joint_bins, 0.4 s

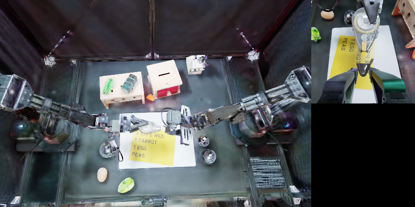R joints 10 -9 35 -21 26 29, -48 -53 163, 4 63 -77, 100 -6 0, 18. L joints -5 -3 59 -4 -46 93, -26 43 182, -5 -98 -18, -1 -18 98, 14. Camera -274 16 972, 40 -2 -92, -3 -100 1

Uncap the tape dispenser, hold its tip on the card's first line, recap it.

126 132 122 131 129 124 0 128 128 128 127 128 129 0
